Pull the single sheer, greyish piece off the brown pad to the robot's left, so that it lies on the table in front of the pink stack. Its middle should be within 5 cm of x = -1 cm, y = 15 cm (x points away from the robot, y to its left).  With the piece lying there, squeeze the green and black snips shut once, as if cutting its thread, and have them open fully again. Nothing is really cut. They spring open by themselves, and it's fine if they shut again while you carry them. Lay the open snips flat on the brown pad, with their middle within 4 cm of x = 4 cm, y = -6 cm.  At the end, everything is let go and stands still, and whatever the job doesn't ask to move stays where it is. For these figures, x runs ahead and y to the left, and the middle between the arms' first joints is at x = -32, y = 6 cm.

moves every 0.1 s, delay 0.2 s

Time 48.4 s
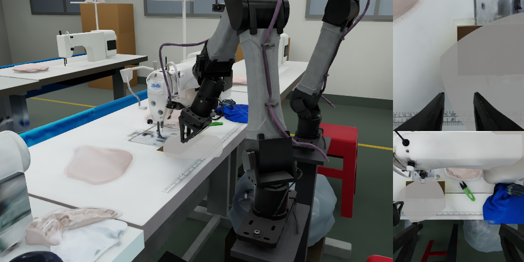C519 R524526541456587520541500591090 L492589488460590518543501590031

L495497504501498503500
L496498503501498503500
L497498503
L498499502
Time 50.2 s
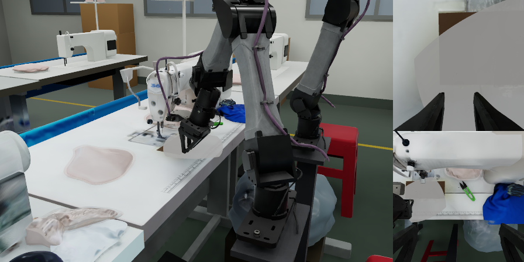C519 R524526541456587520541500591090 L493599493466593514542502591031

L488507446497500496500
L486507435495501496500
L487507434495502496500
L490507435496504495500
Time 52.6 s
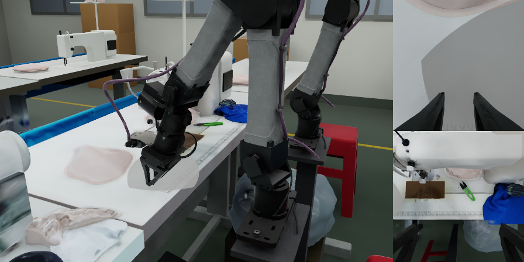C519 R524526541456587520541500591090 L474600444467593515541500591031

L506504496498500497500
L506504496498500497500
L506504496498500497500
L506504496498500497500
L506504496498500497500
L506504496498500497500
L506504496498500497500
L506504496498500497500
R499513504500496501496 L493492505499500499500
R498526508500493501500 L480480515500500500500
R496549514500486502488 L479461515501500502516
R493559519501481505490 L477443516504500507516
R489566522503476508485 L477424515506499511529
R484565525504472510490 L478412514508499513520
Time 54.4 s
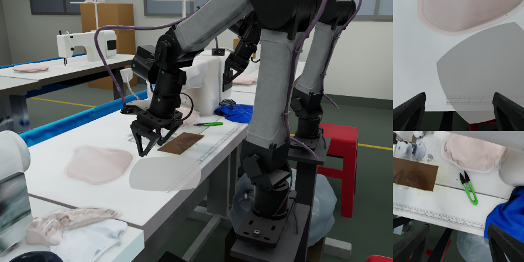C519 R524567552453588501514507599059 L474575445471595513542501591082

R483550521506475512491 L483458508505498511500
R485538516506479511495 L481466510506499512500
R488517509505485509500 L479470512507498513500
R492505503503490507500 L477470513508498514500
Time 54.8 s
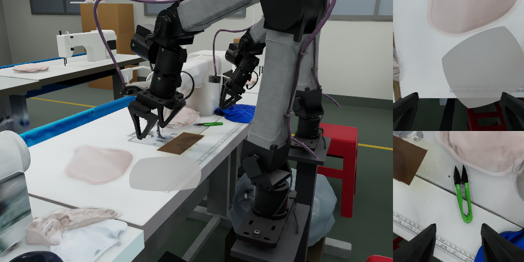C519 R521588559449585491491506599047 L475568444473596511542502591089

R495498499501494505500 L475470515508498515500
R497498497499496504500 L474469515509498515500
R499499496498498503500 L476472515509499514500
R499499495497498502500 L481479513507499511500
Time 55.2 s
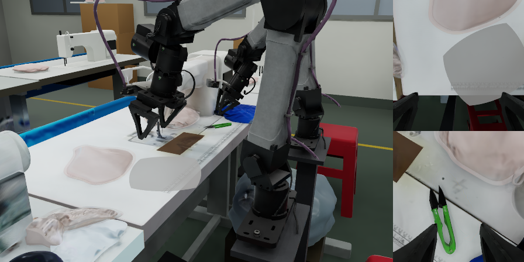C519 R519589561446583491484500599047 L474566444471595511542502591089

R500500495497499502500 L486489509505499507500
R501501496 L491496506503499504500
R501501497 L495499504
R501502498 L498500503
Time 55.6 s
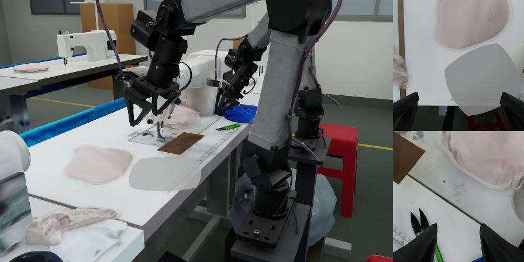C519 R519589561443582490483500598047 L470561447462591516541501591089

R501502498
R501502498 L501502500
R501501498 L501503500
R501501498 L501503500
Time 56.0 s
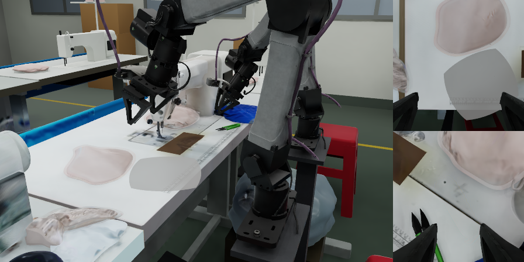C519 R519589560443581489483501598047 L469560447461590517541500591089

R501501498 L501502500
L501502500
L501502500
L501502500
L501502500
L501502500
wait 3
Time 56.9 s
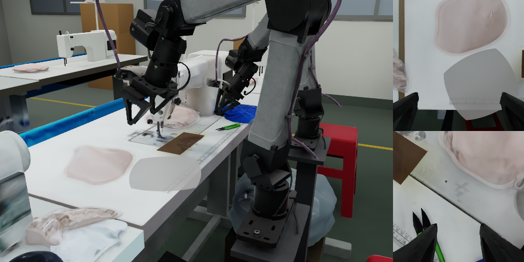C519 R519589560443582489483502598047 L469561447461591517541500591089

R506500499500496499500
R512500497500491499500
R522499494501483500500
R530498493501476501500
R532496491501471502500
R533496488500469502500
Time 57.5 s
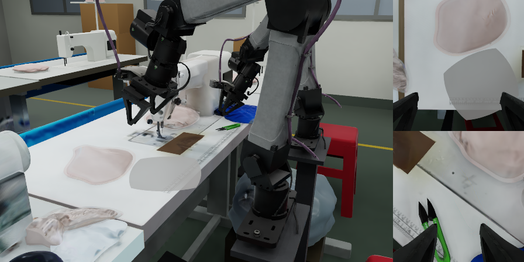C519 R525590559446583483473503596047 L469561447461591517541500591089

R527496486500472502500
R522496486499476502500
R513496488499483502500
R507496492499489501500
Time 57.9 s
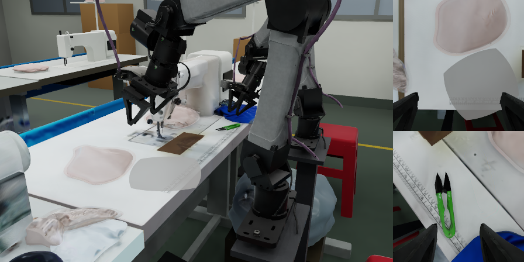C519 R534590557451582471450501587047 L469561447461591517541500591089

R504497496499494501500
R502497499499497500500
R501497500
R501497501
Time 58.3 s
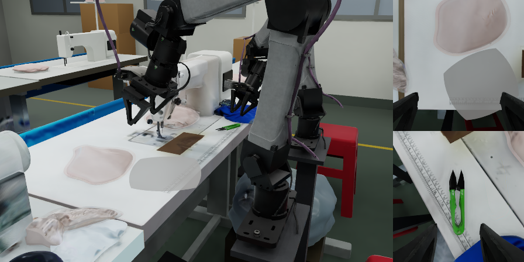C519 R535589555453582466443501582047 L469561447461591517541500591089

R501498500
hold
hold
hold
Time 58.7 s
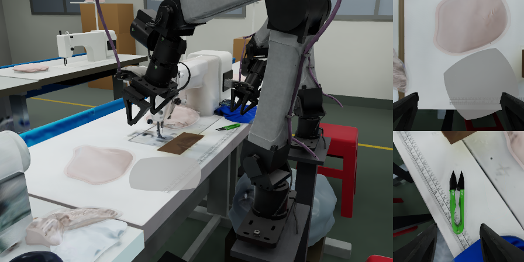C519 R535589555453581466442501582047 L469561447461591517541501591089

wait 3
R495509497
R491518493
R487527491500500500495
R486532488500500500495
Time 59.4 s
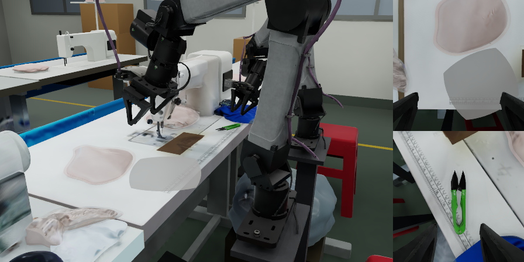C519 R535590555453581466443502582047 L469561447461591517541500591089

R487529493
R490525498502501502500
R493517502503502502500
R494511501502501502500
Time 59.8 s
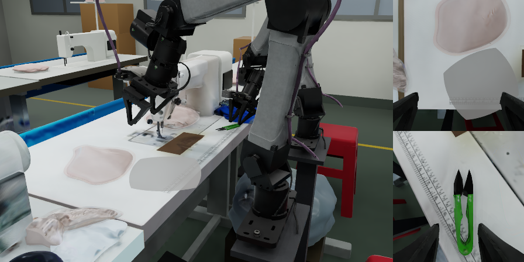C519 R533599552455581464442504581043 L469561447461591517541500591089

R495506499502501502466
R496504499501500501466
R497504497500500501481
R497504496500500500492
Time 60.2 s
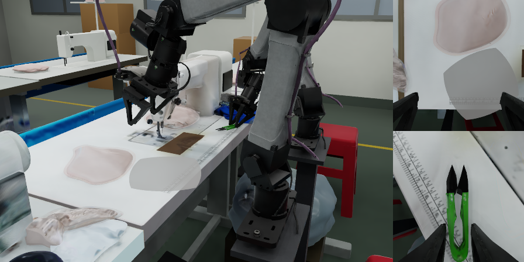C519 R532600553453581466443502582017 L469561447461591517541500591089

R497504496500500500492
R497504496500500500492
R498504496500500500520
R500504497500499500520
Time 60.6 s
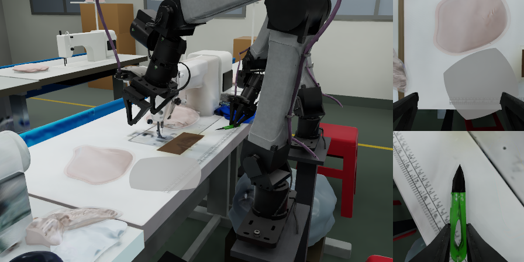C519 R532600553452581466443502582017 L469561447461591517541500591089

R502504498501499499515
R503504502502499498500
R503504502502499497500
R504504502502499497500
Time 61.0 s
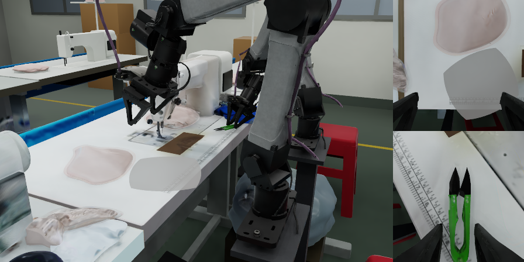C519 R531600551450579465443501582035 L469561447461591517541500591089

R503503502502499497500
R503503502502499497500
R503503502502499497500
R503503502502499497500
R503503502502499497500
R503503502502499498500
R503503502502499497500
R503503502502499497500
R503503502502499497500
R503503502502499497500
R503503502502499497500
R503503502502500497500
R503503502502499497500
R503503502502499497473
R503503502502500497473
R505503501501500497485
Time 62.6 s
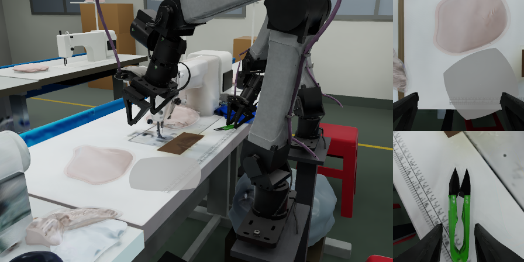C519 R530600552450579465443500582024 L469561447461591517541500591089

R505503502501500497492
R505503502501500497492
R505503502501500497492
R503492500501500497490
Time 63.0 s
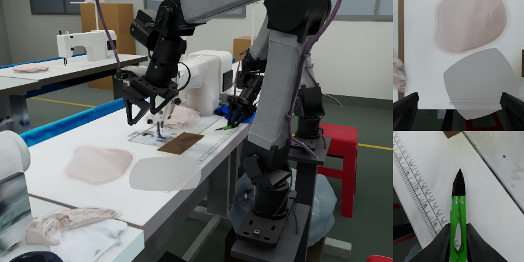C519 R530600551450579465443501582017 L469561447461591517541500591089

R501480498
R492477491
R484475484
R485478487
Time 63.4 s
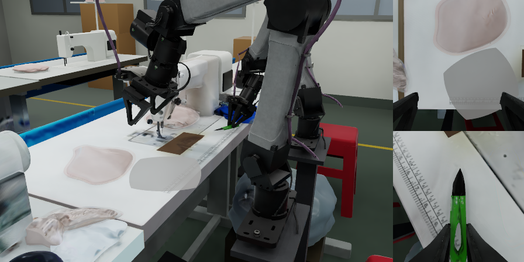C519 R530600551454582466442501582017 L469561447461591517541500591089

R491482493498502502490
R497486500498503502490
R498487502499503502490
R498487502499503503490
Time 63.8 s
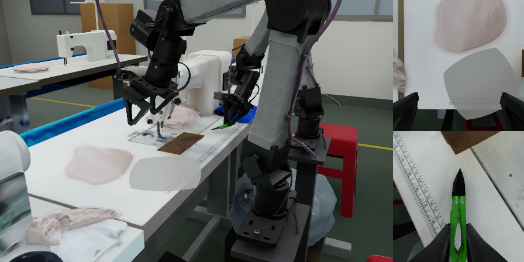C519 R527597547456583465440502580017 L469561447461591517541500591089

R499487502499502503490
R498487502499502503490
R498489502499501503490
R497492502499501503490
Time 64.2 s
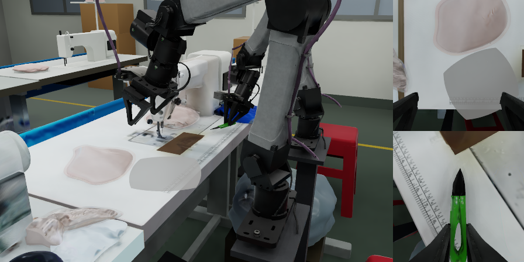C519 R527596547456583465442503581017 L469561447461591517541500591089

R496494502500500503490
R497497501
R498498501
R498499501
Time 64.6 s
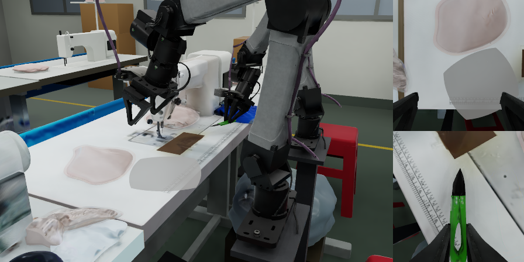C519 R527594547454582465442503582017 L469561447461591517541500591089

hold
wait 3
R493500492503501501490
R486500483505501503490
R475500467508503505490
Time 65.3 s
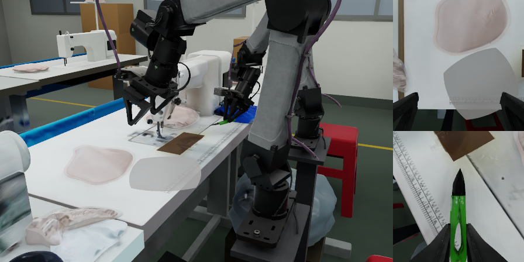C519 R526594547453581466443502582017 L469561447461591517541500591089

R466501455510504506490
R459502453511506508490
R455502460514509509490
R456504473512511507490
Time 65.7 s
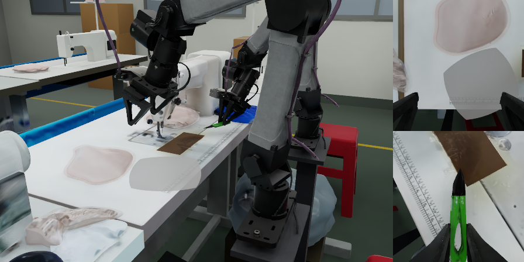C519 R519593530450581470440492579017 L469561447461591517541500591089

R457505482510512506490
R458507490507512505490
R460511491506511503490
R468516493504510501490
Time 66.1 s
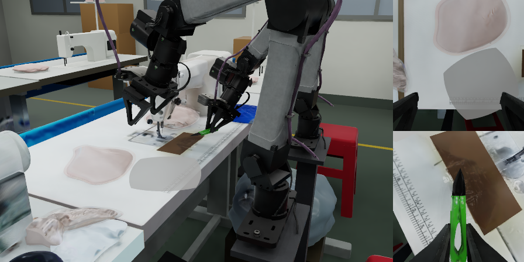C519 R507593518445580477442482579017 L469561447461591517541500591089

R472515498504509501490
R475512506504508503490
R477511509504506504490
R483508508504505504490
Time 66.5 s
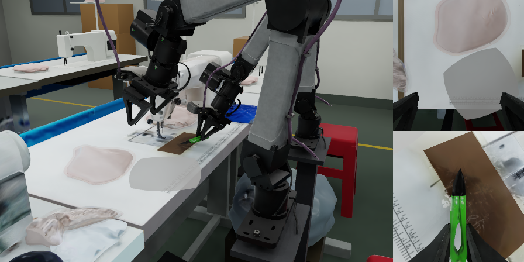C519 R501598513446582480445484582017 L469561447461591517541500591089

R487505507504503504490
R490503506504503503490
R492504505504502502490
R493504505503502502490
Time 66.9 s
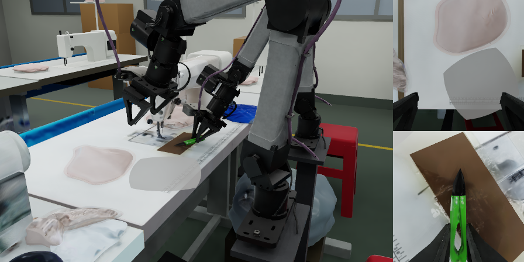C519 R499599514444581481447482583017 L469561447461591517541500591089

R493504505503502502490
R494503504503502502490
R497502503
R498502503
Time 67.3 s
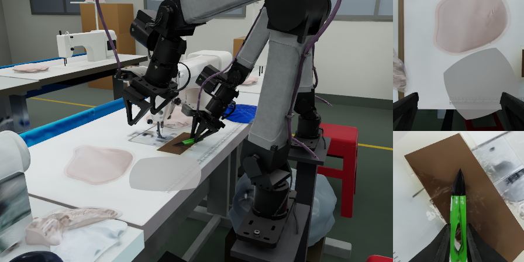C519 R497600514443580483448481583017 L469561447461591517541500591089

R499502503
R499502504
R499502504
R499502504
R499502504
R499502504
R499502504
R499502504
R499502504
R499502504501501500518
R499502504501501500518
